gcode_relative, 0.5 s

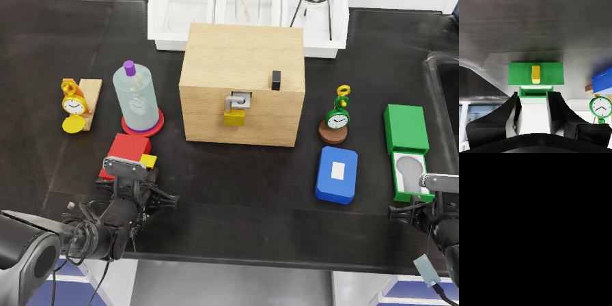R 447 -357 63, 79 -4 -61, 5 100 0, 25. L 501 182 18, 89 -16 -43, 18 98 0, 0. Camera 17 -17 816, 56 4 -82, 7 -100 0

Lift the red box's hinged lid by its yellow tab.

T1 G91 G1 X0.0 Y0.0 Z0.0 A0.0 B0.0 C0.0 S24.6
T2 G91 G1 X5.6 Y28.3 Z53.5
